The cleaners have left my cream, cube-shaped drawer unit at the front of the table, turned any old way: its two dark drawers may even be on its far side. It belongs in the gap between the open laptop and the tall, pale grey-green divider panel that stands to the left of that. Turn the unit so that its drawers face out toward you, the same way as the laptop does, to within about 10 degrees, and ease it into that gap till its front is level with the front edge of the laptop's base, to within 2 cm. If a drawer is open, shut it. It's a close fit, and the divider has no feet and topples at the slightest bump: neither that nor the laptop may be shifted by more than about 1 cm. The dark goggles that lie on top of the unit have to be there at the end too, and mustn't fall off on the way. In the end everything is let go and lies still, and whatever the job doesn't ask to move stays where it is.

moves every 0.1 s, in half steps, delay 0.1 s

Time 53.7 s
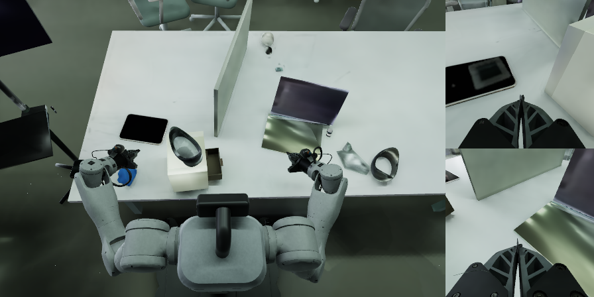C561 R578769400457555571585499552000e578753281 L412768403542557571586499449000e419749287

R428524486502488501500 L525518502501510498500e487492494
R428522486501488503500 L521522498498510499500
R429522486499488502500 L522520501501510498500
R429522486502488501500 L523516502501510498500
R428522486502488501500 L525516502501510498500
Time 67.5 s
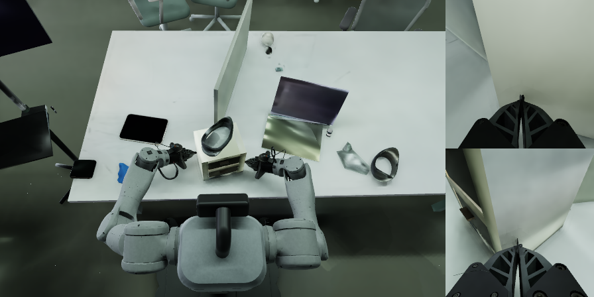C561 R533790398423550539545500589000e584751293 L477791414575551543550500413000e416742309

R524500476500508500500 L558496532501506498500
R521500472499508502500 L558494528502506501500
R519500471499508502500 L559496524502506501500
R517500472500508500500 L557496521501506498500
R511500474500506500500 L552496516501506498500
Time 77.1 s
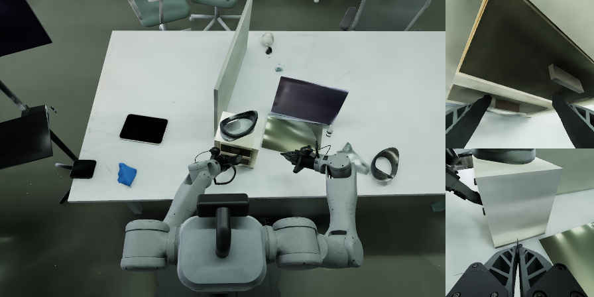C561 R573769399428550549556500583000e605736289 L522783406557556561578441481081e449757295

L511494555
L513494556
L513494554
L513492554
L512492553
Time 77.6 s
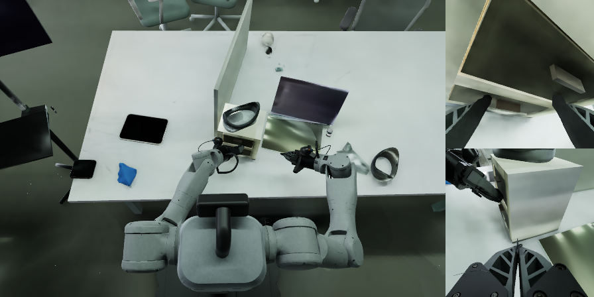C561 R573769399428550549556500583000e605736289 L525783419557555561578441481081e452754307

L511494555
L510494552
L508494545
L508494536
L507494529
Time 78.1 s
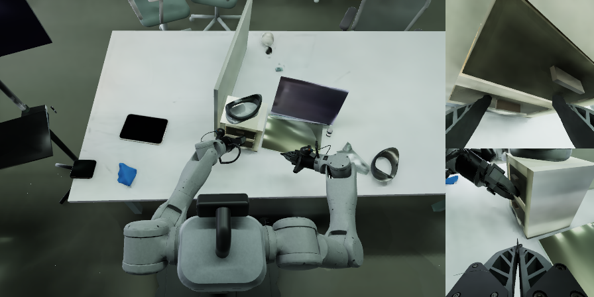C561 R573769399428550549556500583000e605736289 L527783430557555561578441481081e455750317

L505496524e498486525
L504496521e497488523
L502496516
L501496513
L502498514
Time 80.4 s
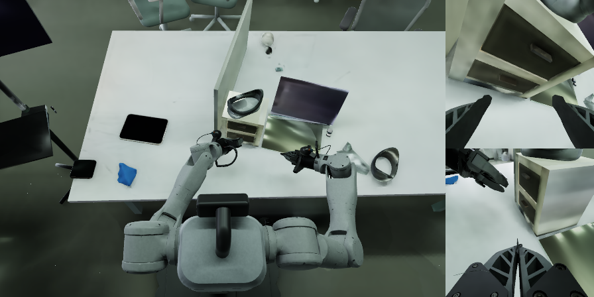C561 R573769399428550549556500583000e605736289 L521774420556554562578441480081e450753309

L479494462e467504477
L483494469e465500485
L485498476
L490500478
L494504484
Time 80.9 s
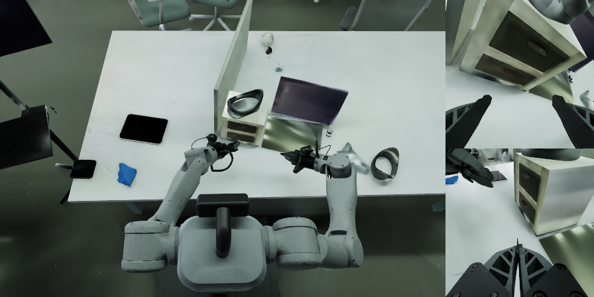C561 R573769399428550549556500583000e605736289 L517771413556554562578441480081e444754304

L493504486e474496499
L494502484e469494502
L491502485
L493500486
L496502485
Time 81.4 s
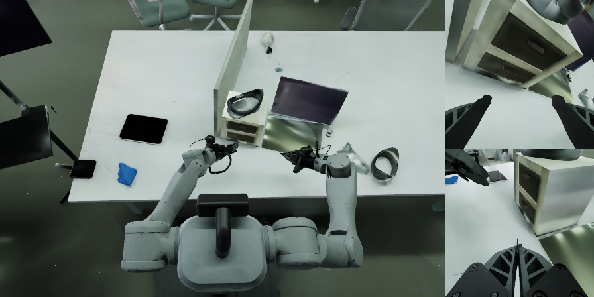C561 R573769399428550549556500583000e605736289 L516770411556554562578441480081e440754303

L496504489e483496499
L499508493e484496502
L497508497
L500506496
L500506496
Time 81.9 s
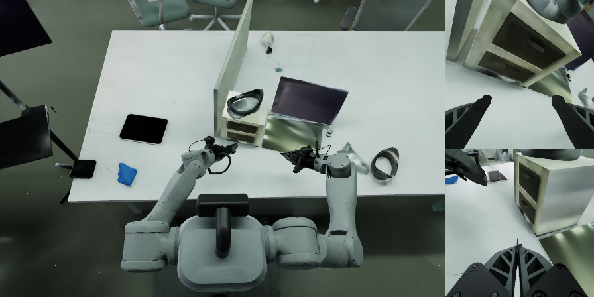C561 R573769399428550549556500583000e605736289 L515770410556554562578441481081e438754303

L500506496
L500506496
L502504496
L501504498
hold
hold
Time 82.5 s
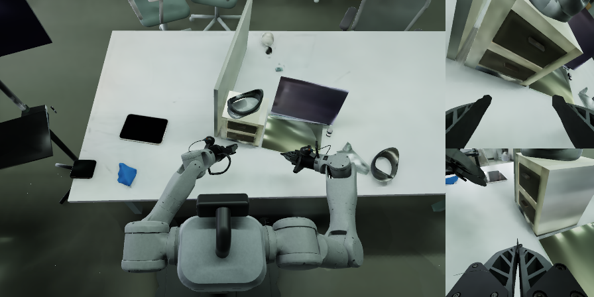C561 R573769399428550549556500583000e605736289 L515771410556555562578441481081e438754303

hold
hold
hold
hold
hold
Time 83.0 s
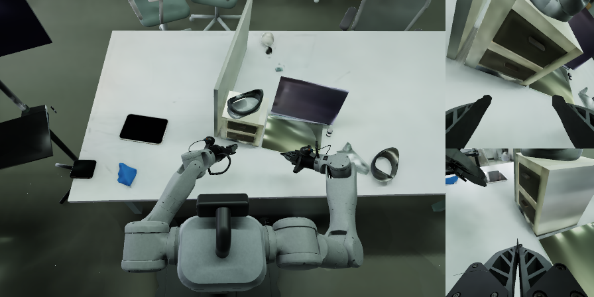C561 R573769399428550549556500583000e605736289 L515771410556555562578441481081e438754303

hold
hold
hold
hold
hold
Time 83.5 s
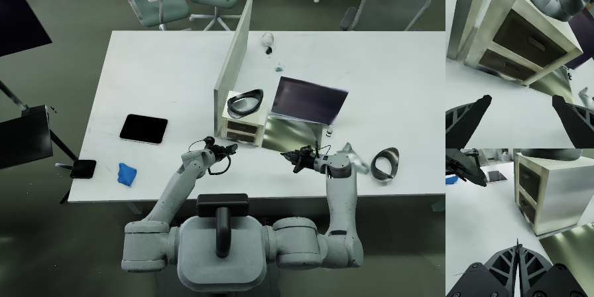C561 R573769399428550549556500583000e605736289 L515771410556555562578441481081e438754303

done
